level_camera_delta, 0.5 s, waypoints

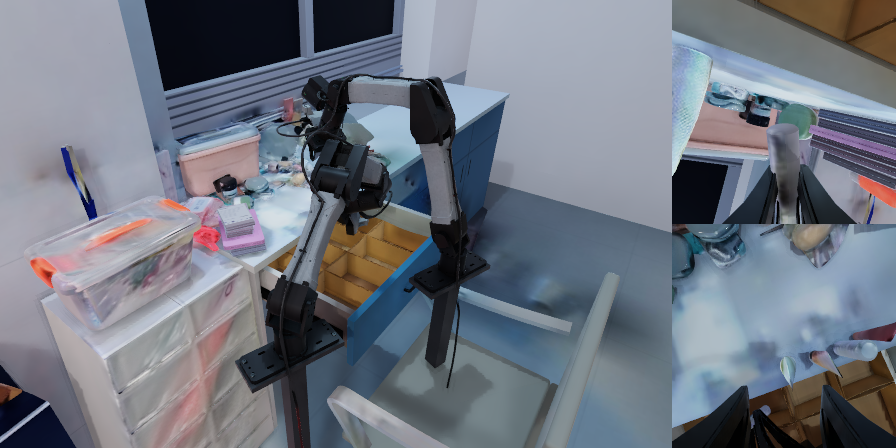R -51 504 1170, -28 88 39, 83 2 55, 42. L -44 644 1094, -83 41 38, -29 27 -92, 13. Camera 702, 0 54 84, 100 0 0

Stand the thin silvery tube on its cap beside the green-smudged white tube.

R500500500500500500501 L474511535479504539487
